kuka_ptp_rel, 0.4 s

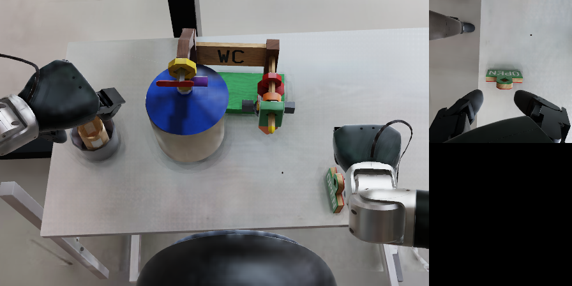R joints -62 -62 81 -36 23 81 -23, 282 -169 96, -1 -1 -100, 99 14 -1, 40, tips -15 60 133, -16 109 130, -50 44 61. L joints -55 79 -56 16 31 -37 8, 332 215 163, 2 -1 -100, 50 -87 2, 52, tips 31 54 123, 34 116 129, 53 42 46. Camera -8 5 766, 46 3 -89, 1 -100 -3

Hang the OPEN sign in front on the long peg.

R: PTP_REL {A1 1.90, A2 1.76, A3 0.46, A4 2.47, A5 -0.66, A6 -0.83, A7 -1.87}
R: GRIP(46.0)
L: GRIP(58.4)
